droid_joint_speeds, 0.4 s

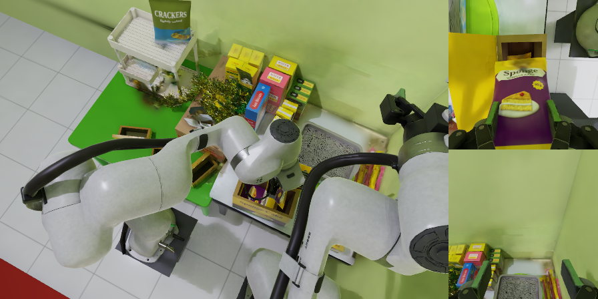R joints 0 -61 -4 -130 0 134 -2, 370 -290 741, 91 0 -42, 0 -100 0, 91. L joints -19 -25 -30 -140 -21 121 50, 257 -109 282, -3 -11 -99, -100 -8 4, 65. Camera -68 -78 1239, 35 17 -92, 43 -90 0

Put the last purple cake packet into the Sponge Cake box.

[0.00, 0.00, 0.00, 0.00, 0.00, 0.00, 0.00, 0.00, -0.09, -0.05, 0.09, -0.14, -0.16, 0.17, 0.13, 0.29]
